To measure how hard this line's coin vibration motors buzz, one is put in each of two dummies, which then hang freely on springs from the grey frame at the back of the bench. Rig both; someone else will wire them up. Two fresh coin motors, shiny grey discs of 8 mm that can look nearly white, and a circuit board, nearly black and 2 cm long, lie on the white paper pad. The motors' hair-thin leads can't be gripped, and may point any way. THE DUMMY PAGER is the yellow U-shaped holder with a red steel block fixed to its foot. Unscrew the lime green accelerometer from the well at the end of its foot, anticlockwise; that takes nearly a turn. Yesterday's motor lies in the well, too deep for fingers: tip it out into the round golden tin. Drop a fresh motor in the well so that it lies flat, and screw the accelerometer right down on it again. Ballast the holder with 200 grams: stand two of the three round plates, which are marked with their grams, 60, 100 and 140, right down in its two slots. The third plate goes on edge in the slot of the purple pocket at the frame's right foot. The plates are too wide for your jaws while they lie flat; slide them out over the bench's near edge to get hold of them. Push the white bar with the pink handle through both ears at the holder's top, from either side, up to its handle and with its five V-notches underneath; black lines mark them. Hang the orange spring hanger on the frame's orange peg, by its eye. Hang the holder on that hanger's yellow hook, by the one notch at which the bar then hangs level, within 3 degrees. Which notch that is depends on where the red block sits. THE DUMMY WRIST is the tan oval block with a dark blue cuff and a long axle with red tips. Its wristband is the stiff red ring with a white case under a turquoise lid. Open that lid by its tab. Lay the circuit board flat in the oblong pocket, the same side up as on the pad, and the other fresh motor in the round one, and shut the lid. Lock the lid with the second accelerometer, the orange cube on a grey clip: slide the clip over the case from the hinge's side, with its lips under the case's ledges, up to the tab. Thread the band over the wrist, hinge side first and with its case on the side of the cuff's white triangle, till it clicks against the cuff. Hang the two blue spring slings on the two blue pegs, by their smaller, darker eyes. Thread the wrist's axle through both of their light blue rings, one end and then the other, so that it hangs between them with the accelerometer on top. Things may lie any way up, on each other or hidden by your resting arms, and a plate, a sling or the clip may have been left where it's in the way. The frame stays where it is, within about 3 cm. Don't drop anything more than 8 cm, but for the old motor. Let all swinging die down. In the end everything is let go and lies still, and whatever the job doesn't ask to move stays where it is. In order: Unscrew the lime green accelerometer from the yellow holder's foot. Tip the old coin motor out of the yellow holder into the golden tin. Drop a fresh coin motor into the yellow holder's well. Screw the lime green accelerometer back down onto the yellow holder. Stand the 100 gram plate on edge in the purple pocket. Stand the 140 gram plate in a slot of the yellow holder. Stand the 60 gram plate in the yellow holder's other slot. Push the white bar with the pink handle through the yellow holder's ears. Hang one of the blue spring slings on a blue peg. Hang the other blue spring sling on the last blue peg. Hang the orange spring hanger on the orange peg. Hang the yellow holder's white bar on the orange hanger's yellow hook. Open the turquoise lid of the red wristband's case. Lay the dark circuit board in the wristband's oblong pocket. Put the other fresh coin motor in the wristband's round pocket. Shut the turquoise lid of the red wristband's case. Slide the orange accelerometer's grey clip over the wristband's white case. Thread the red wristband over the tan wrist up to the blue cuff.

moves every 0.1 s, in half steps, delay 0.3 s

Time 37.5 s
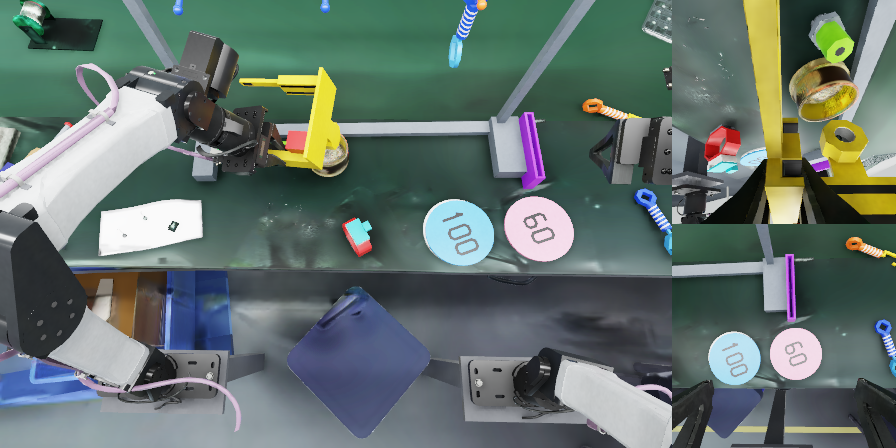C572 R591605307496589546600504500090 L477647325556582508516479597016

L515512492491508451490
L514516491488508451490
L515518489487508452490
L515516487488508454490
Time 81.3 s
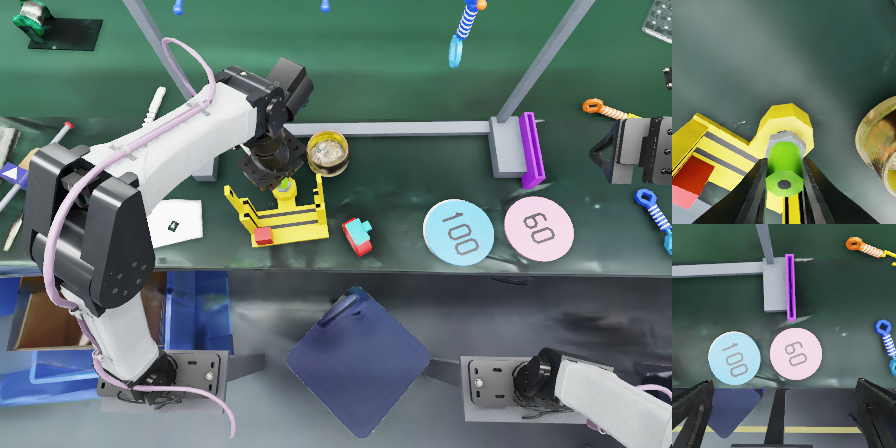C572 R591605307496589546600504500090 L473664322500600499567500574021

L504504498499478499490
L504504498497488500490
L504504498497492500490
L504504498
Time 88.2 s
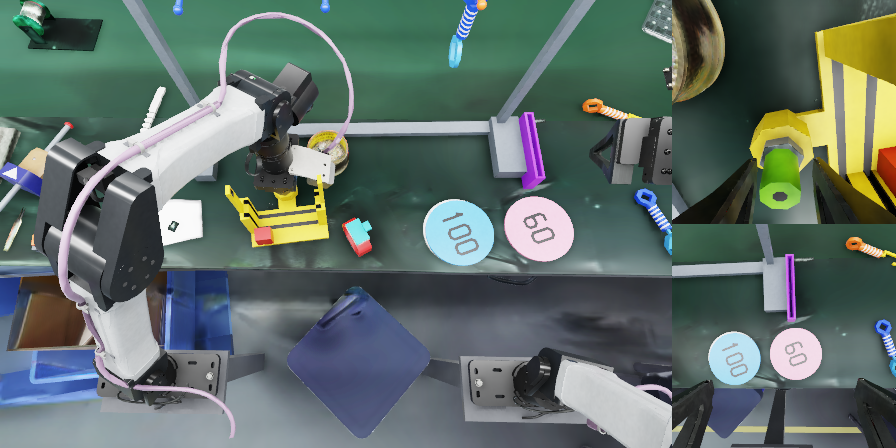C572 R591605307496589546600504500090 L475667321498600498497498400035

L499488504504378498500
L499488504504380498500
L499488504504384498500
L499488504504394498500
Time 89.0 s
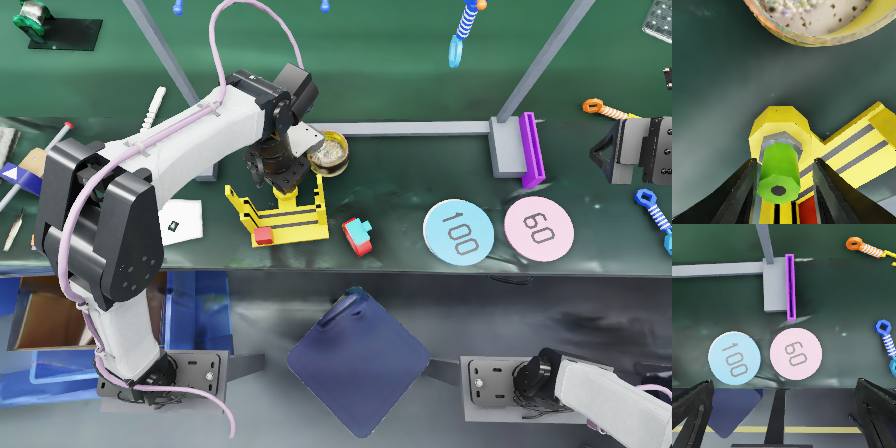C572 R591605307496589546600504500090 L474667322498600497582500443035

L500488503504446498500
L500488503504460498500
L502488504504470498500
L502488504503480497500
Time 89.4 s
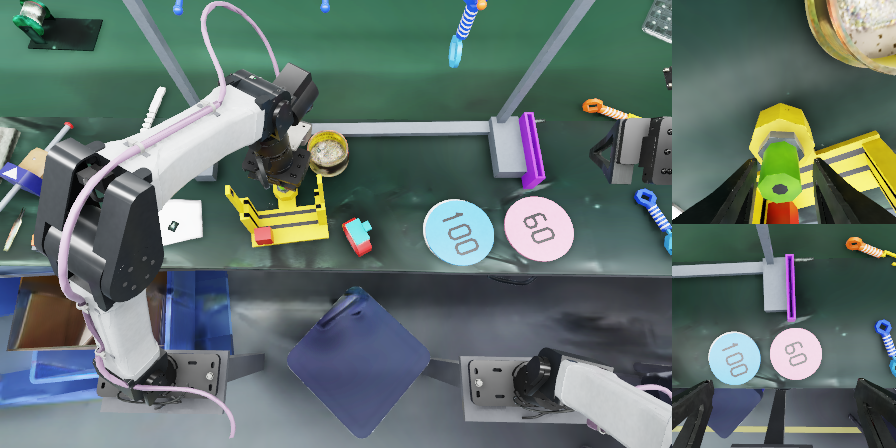C572 R591605307496589546600504500090 L474667322498600496596501472035

L502488504503486497500
L502488504503490497500
L499488504504492498500
L499488504504496498500
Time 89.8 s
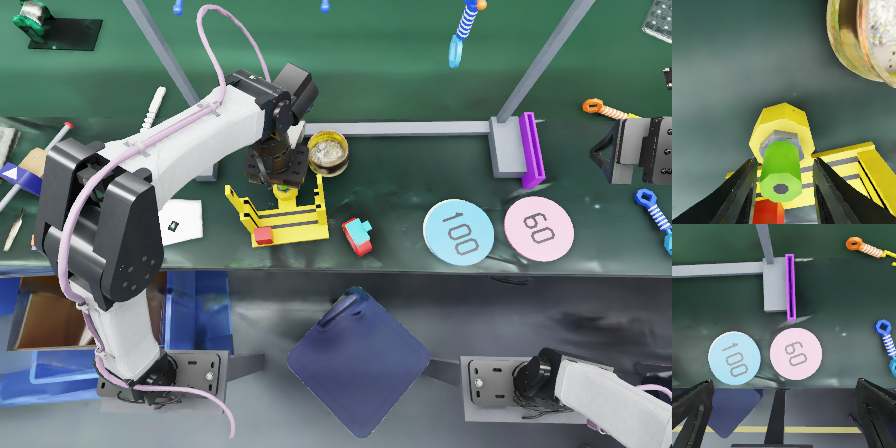C572 R591605307496589546600504500090 L474667322498600496599501484035

L500488503
L500490503
L501494501
hold
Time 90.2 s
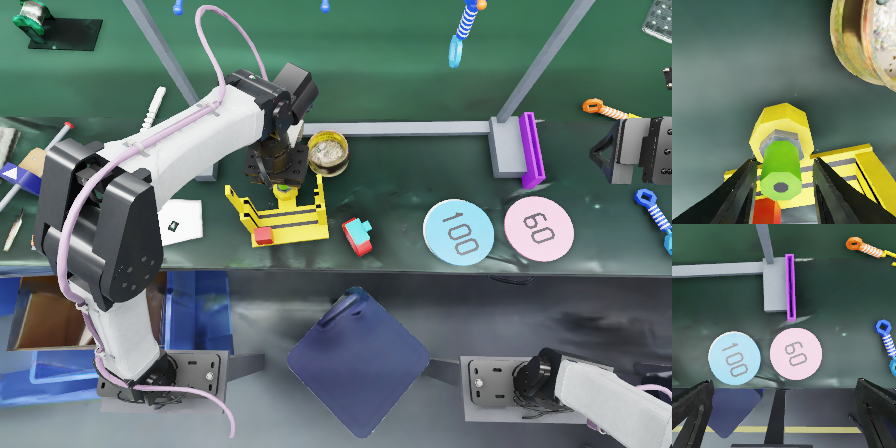C572 R591605307496589546600504500090 L474666322499600497599501487035

hold
hold
hold
hold
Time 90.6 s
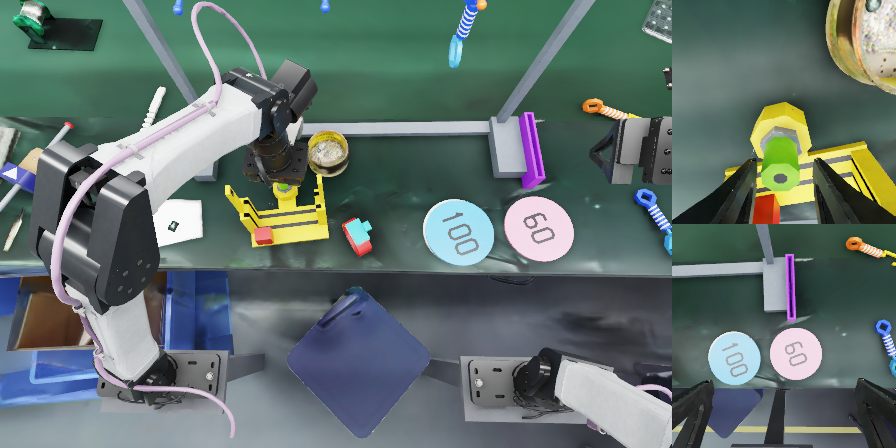C572 R591605307496589546600504500090 L474665322499600498599500488035

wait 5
L499502501500500500495
L500502500500500500495
L500502500500500500494
L500502500500500500494
L499502499500500500494
L499502499499500501494
L499502499499500501494
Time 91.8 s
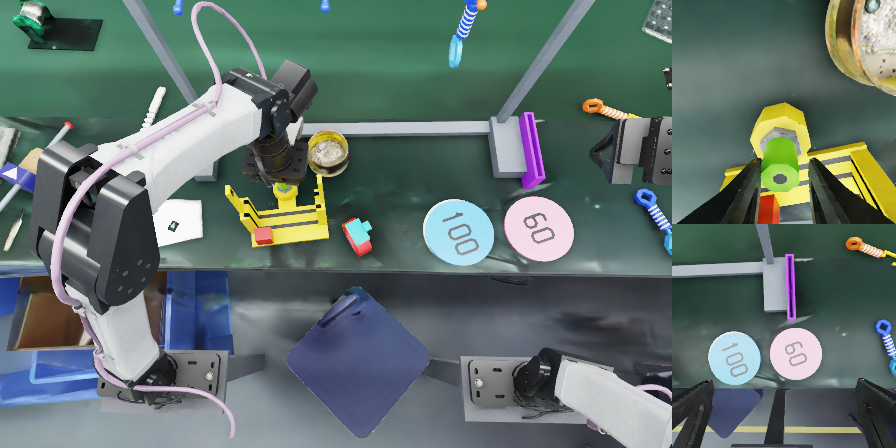C572 R591605307496589546600504500090 L474665322499600498599500488029

L499502499500500500494
L499502499500500500494
L499502499500500500495
L500502500499500501495
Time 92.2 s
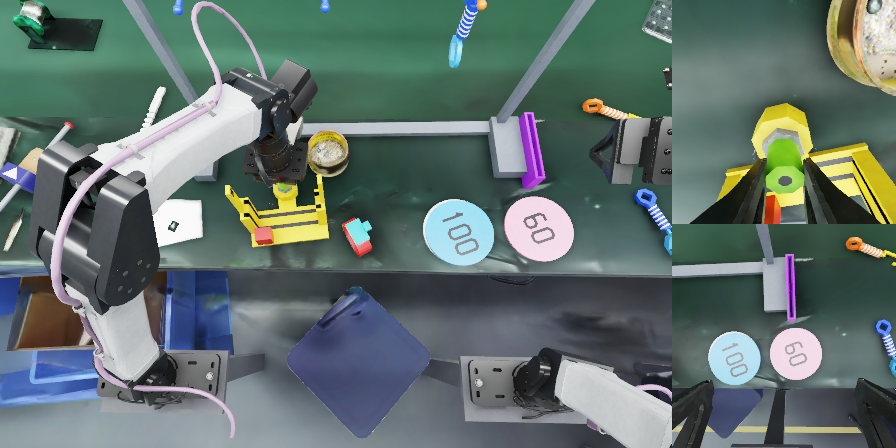C572 R591605307496589546600504500090 L474665322499600498599501488022

L499502499499500501507
hold
hold
hold
L501504499499520499500
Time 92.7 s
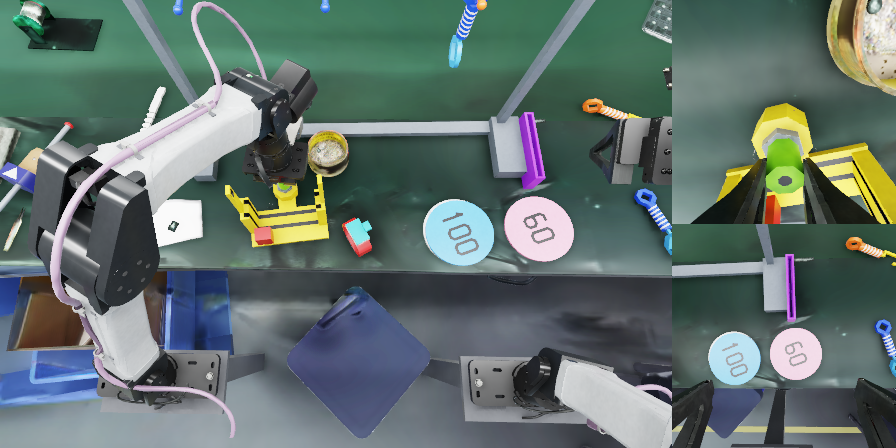C572 R591605307496589546600504500090 L474665322499600499599501488022

L501504499500540500500
L501506499500562500500
L500506500500578500500
L499506499500580500500
L500506500500580500500
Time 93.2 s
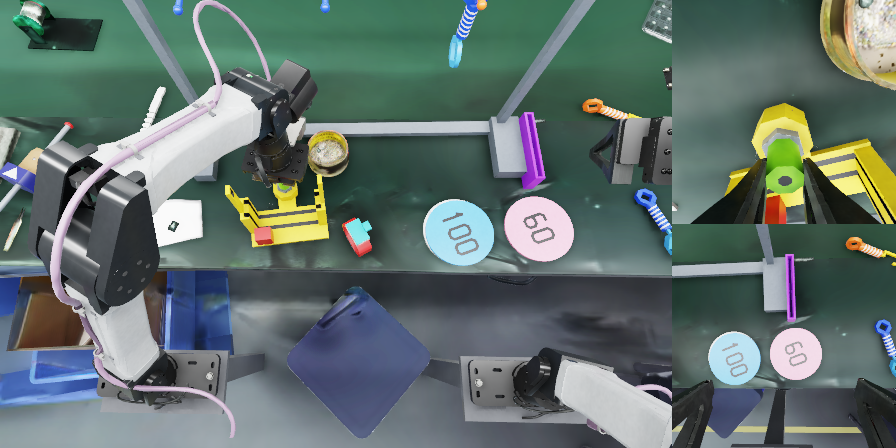C572 R591605307496589546600504500090 L474665322499600499598501478022

L501506499500570500500
L501506499500564500500
L501506499500554500500
L501506499500546500500
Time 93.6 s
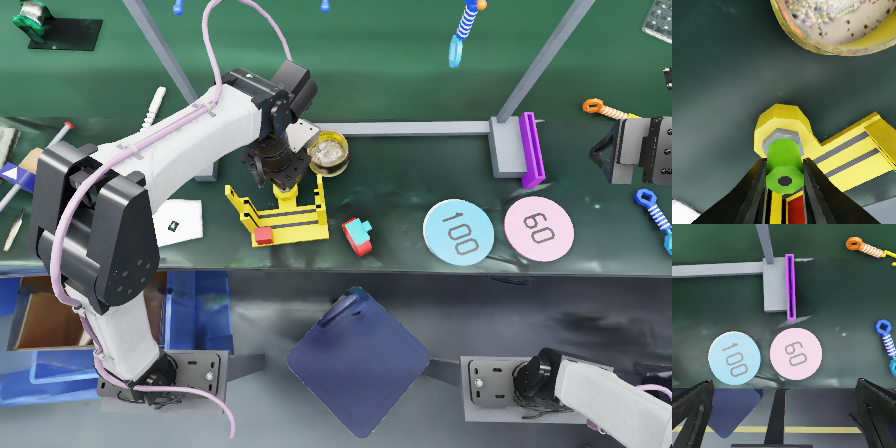C572 R591605307496589546600504500090 L474665322498600499584501446022

L501506499500534500500
L500506500500526500500
L500506500500518500500
L500506500500512500500
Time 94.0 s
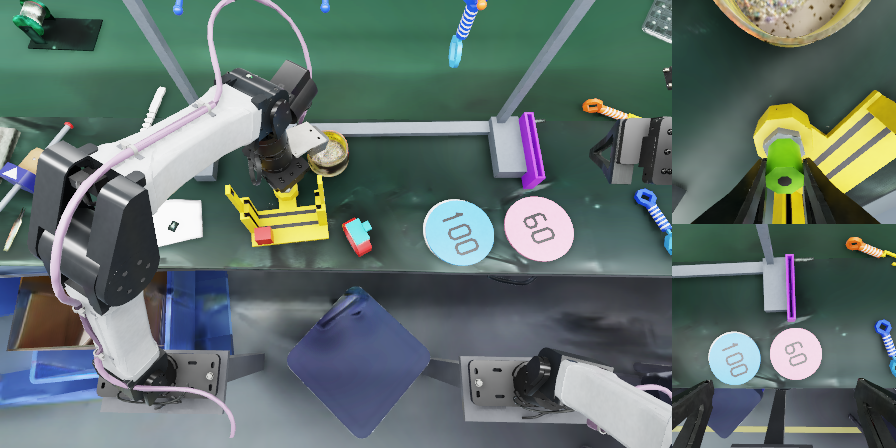C572 R591605307496589546600504500090 L474665322498600499569501427022

L503504500500508500500
L500506500
L500506500
L500504500
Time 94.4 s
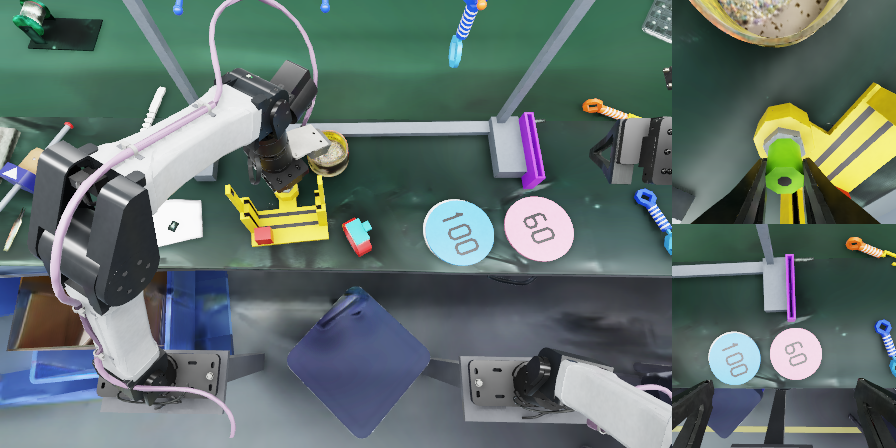C572 R591605307496589546600504500090 L474665322498600499563501423022

L500504500
L500504500
L500504500
L500504500
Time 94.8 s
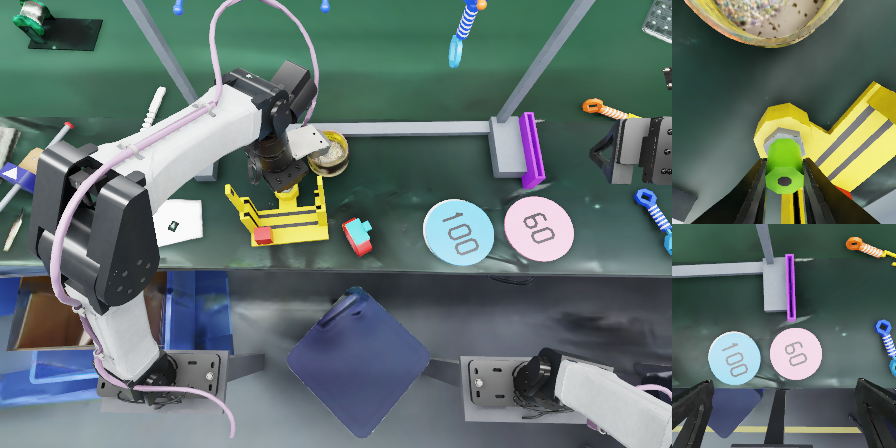C572 R591605307496589546600504500090 L474665322498600499562500421022

L500504500
L500504500
L500504500
L500504500500502500500
L501504501500506500500
L501504499
L501504499
L500504500
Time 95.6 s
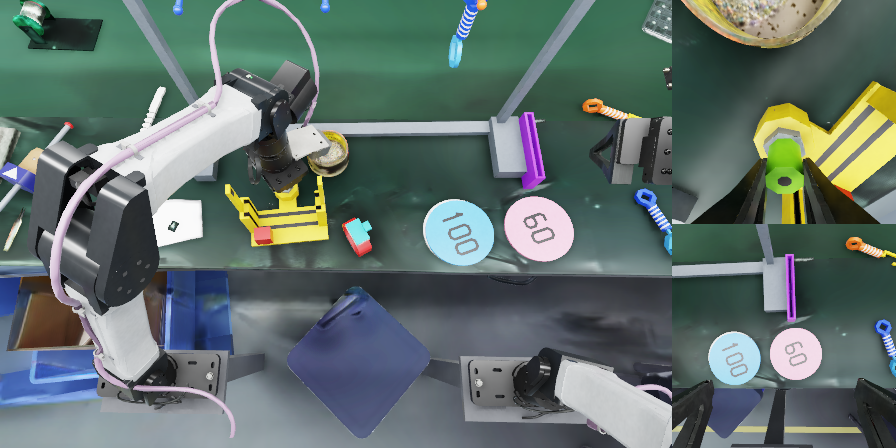C572 R591605307496589546600504500090 L474665322498600499561501421022

L500504500
L500504500
L500504500
hold
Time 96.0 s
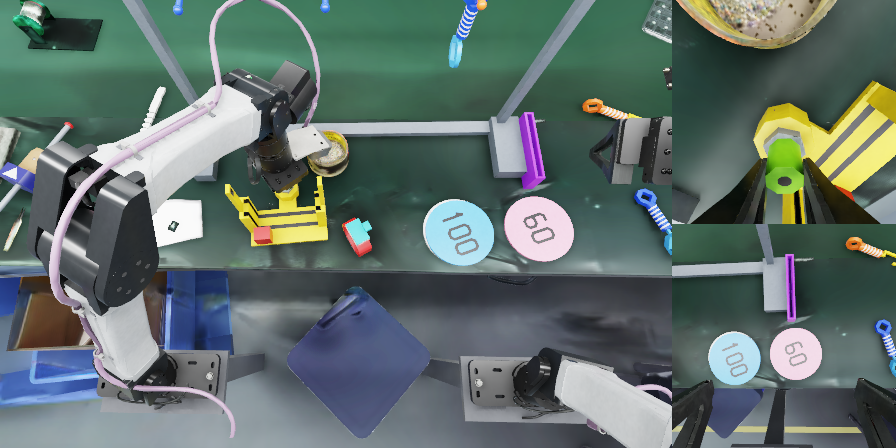C572 R591605307496589546600504500090 L475665322498600499560501420022

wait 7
L501504501500502500500
L501504501
L501504501
L503504500
hold
hold
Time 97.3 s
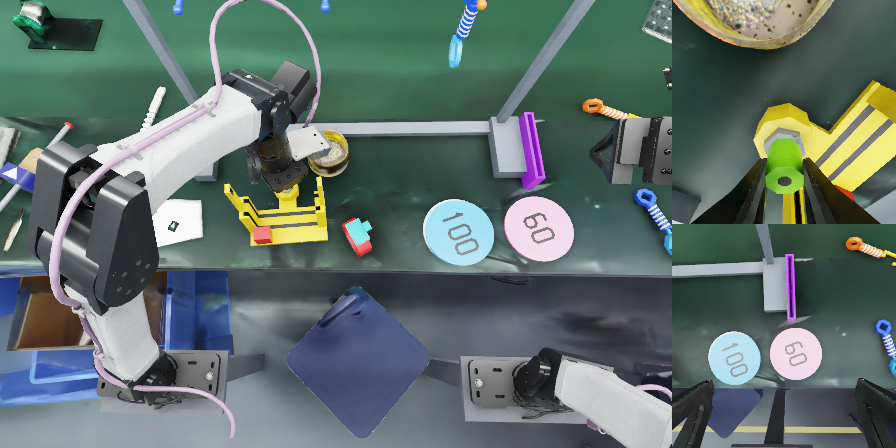C572 R591605307496589546600504500090 L475665322498600499559500419022

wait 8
L501504501500522500500
L501504501499542501500
L501504501499546501500
L501504499499542501500
L500504497499528501500
L500504497499516501500
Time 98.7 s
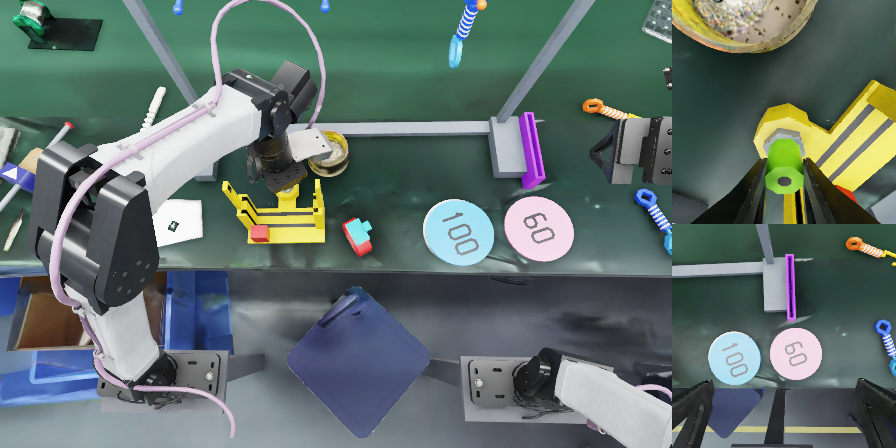C572 R591605307496589546600504500090 L475665322499600500550500414022

L498504496499508501500
L498504496
L498504496
L498504496
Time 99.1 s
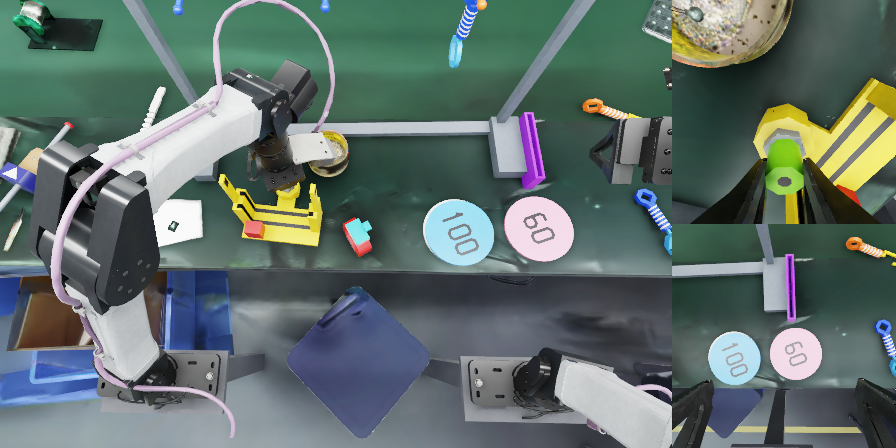C572 R591605307496589546600504500090 L475665322499600500539500408022

L498504496
L498504496
L498504496
L498504496
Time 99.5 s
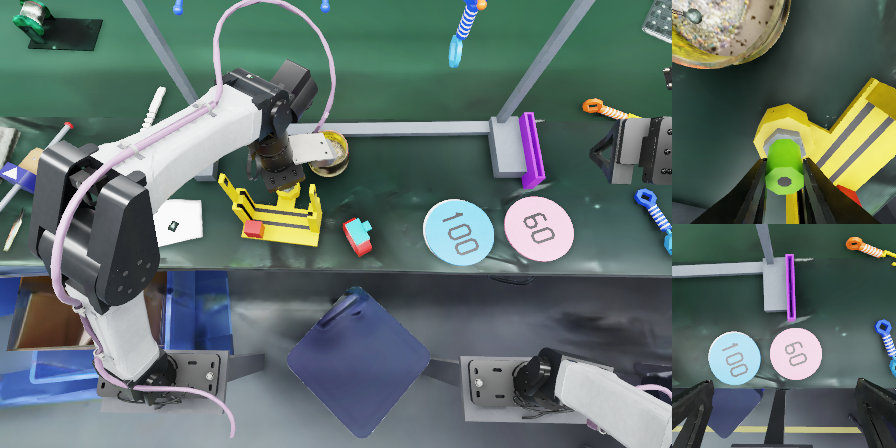C572 R591605307496589546600504500090 L475665322499600500537500407022

L498504496
L498504496
L498504496
L498504496499502501514
L498504496499500501513
L500500497499500501508
L501480501
L503474503
L503474503
